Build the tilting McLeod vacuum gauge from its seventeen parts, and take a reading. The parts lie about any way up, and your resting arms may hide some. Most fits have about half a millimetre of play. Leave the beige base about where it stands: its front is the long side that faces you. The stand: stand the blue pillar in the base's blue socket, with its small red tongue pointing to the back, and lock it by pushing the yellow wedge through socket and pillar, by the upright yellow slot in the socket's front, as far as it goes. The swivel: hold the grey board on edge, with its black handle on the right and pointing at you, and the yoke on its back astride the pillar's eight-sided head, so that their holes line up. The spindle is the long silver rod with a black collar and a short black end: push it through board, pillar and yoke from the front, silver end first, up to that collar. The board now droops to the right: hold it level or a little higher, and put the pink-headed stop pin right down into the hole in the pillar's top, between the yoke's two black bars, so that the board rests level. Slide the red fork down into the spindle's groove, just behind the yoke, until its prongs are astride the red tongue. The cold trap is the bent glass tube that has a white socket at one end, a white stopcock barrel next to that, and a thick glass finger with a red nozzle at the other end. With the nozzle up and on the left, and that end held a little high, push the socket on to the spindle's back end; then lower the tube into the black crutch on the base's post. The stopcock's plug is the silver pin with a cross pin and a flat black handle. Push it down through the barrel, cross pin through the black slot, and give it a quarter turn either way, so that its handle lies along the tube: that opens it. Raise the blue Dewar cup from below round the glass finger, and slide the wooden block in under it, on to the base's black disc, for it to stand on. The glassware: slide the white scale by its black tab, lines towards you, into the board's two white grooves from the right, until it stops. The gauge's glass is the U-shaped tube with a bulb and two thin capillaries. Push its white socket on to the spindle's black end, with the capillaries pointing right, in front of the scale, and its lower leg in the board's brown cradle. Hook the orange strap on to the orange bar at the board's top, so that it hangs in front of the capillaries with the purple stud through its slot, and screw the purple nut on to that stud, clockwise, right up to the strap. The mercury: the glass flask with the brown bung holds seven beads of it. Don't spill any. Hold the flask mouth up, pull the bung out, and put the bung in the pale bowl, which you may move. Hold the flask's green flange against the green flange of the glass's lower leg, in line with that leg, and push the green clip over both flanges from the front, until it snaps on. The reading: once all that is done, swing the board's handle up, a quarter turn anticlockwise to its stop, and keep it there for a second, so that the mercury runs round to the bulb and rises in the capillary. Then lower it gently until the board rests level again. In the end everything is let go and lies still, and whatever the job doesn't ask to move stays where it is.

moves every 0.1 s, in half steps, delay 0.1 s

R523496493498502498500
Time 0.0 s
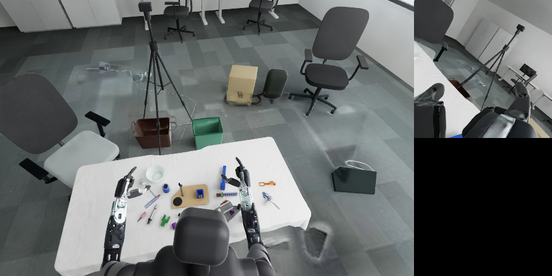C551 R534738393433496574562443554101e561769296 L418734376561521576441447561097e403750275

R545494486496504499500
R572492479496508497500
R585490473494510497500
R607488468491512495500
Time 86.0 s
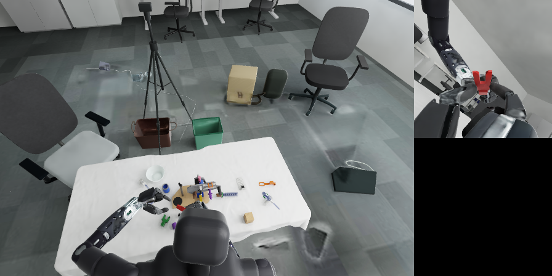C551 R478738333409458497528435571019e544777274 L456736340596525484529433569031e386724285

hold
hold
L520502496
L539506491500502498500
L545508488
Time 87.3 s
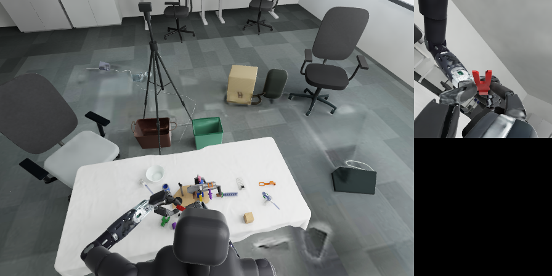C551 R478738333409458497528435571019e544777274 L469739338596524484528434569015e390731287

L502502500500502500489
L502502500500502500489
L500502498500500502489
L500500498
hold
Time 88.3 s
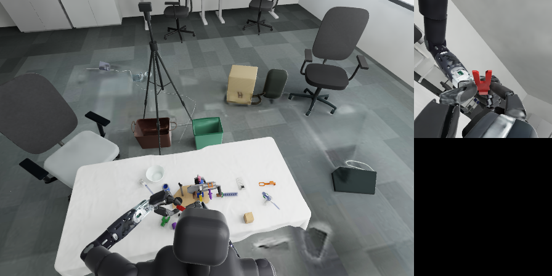C551 R478738333410458497528435571024e544777274 L469739338596524484529434569015e390731287

R500500500500500500506
R500500500500500500505
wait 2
R516498500
R530498500
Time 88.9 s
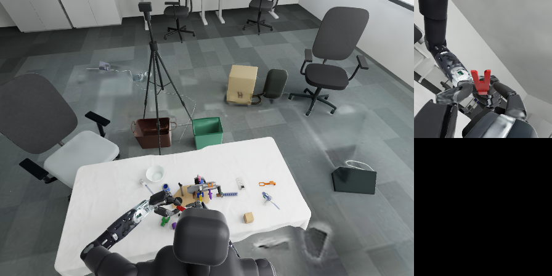C551 R478738333410458497528435571032e545777274 L469739338595525483529434569015e390731287

R551498504500502498500
R563496506500504496500
R581498518498516486500
R590500529497528476500
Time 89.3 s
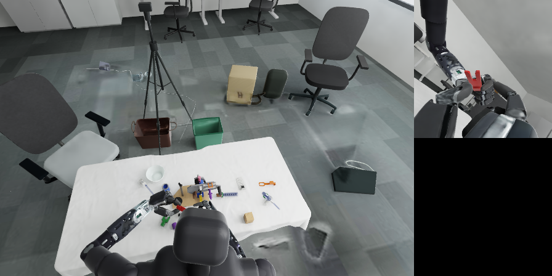C551 R489737335408460500528435570032e553776272 L469739338596525483529434569015e390730288

R603502537496536468500 L506492519507502511490
R610502541493540463500 L511484537515502522490
R614502544493544461500 L517470556524504533490
R616502544495544460500 L521464568529504541490
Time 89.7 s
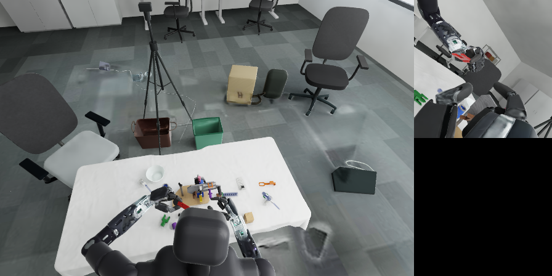C551 R510737343405483526530431565032e567773268 L471737343592536485537433564015e391727293

R616502544495542460500 L529454585536504550490
R614500544495542460500 L532450595541506557490
R610500543495542460500 L535444600546508559490
R606500539493540463500 L537442602546508561490
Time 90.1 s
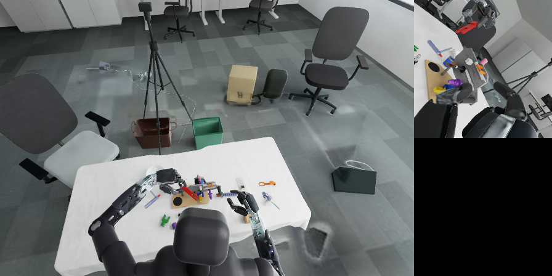C551 R534738352417511555529425559032e579767265 L475729361571571496564438545015e399716309

R591500535494534468500 L539442600544508559490
R578498531497530472500 L540444596543508557490
R544500517498518484500 L538458576536506550490
R515500504499504494500 L535470558532504544490
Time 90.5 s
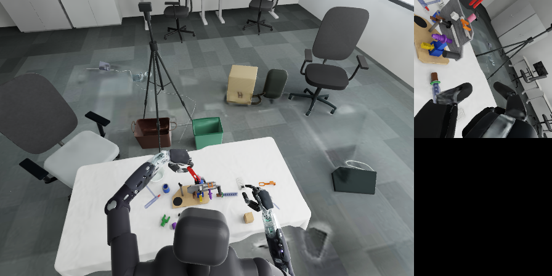C551 R551738359436529571526421556032e586762264 L481719381535591520588461525015e415702324

L529494539527504539490
L529508523523506535490
L527536507525504537490
L530552494527504539490
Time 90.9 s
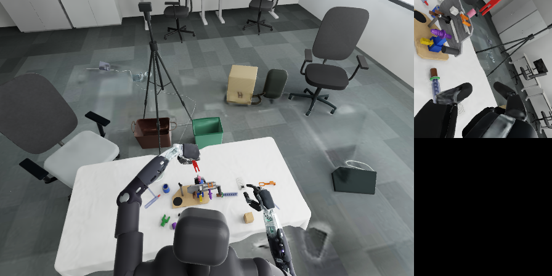C551 R552738359437530572525421556032e587762264 L486718389509592538597483517015e427695328

L525562487518504530490e512498502
L518564486510504519490e506500501
L507550489507502509490
L503542490
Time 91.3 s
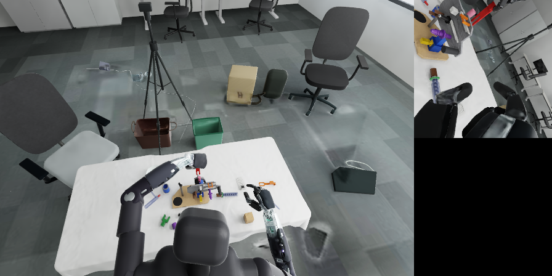C551 R552738359437530572525421556032e587762264 L490729387494587550599499514015e429695328

L499526494
L500510498
L502504500
L502504498
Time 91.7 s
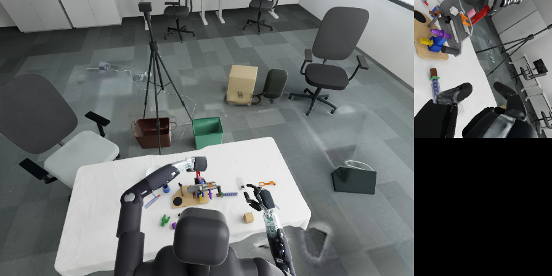C551 R552738359437530571525421556032e587762264 L490733386494586550599499514015e428697328

L502504498
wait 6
L500500496
L501498494502498500490
L499500492
L499504492
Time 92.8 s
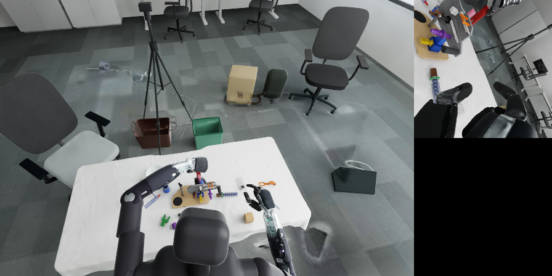C551 R552738359437530571525421556032e587762264 L491733385493586551599499515015e428697328

L498504496
L498506500
L498508500
L498506500
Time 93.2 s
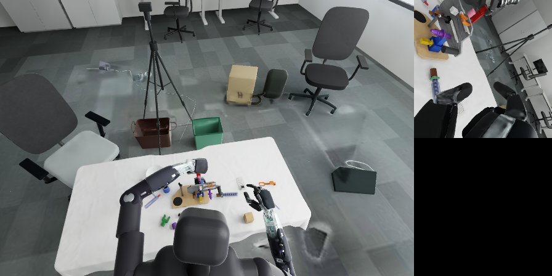C551 R552738359437530571525421556032e587762264 L491734384493586551599499515015e427698328

L500508500
L500510500
L500508500
L500506500
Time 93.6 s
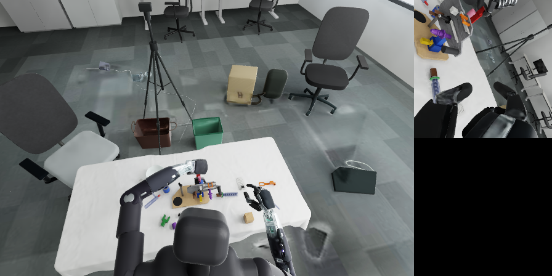C551 R552738359437530571525421556032e587762264 L491736384493586551599499515015e427699328

L500508500e500494500
L500506500e500492500
L500504502
L500506502
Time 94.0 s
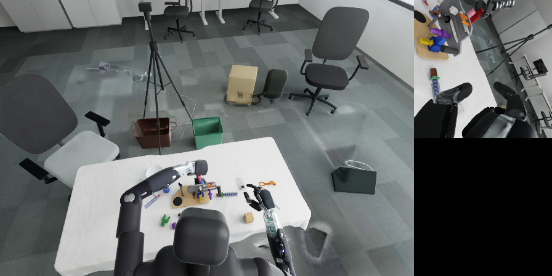C551 R552738359437530571525421556032e587762264 L491738384493586551599499515015e427698328

L500506502
L498506500
L498508500
L500508500
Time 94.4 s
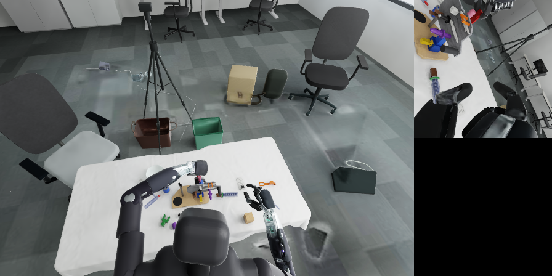C551 R552738359437530571525421556032e587762264 L491739384493586551599499515015e427699328

L500508500
L500508500
L500506500
L500508502
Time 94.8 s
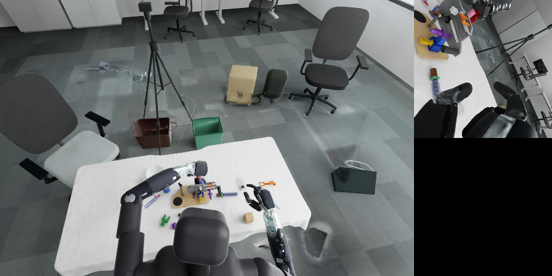C551 R552738359437530571525421556032e587762264 L491740384493586551599499515015e427700328

L500510502
L500506500
L500506500
L500508500
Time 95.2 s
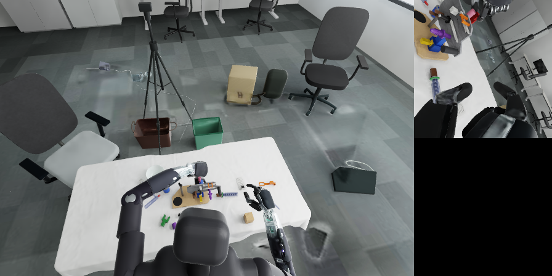C551 R552738359437530571525421556032e587762264 L491742384493586551599499515014e428700328

L500508500
L500508500
L500508500
L500508500
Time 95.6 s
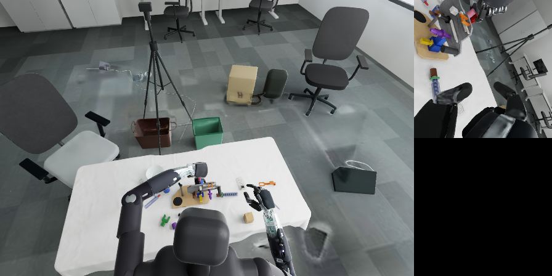C551 R552738359437530571525421556032e587762264 L491744384493586551599499515014e428701328

L500508502
L500508502
L500508500
L500508500
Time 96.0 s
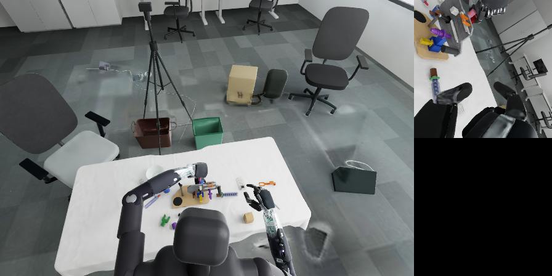C551 R552738359437530571525421556032e587762264 L491745385493586551599499515014e428702328

L500500500
hold
hold
hold
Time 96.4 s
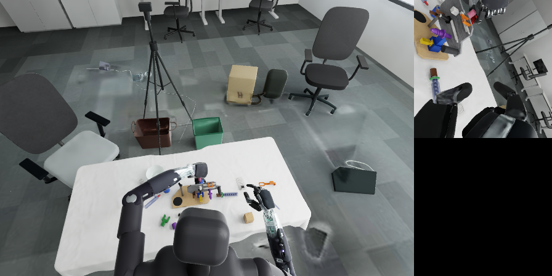C551 R552738359437530571525421556032e587762264 L491745385493586551599499515014e428702328

hold
L500500500500500500524
L500500500500500500524
L500500500500500500516
L500500500502500500506
hold
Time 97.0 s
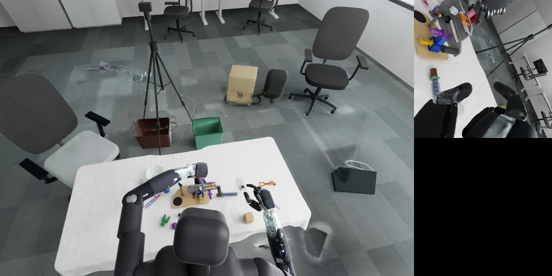C551 R552738359437530571525421556032e587762264 L491745385493586551599499515027e428702328

hold
hold
L500482496
L501466490
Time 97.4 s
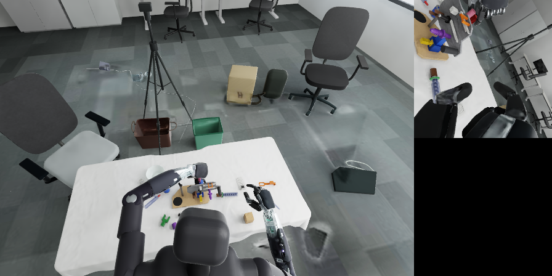C551 R552738359437530571525421556032e587762264 L491745384493586551599499515027e428701328

L502454488
L500452486502498500500
L484464500510492499500
L472478516516486500500
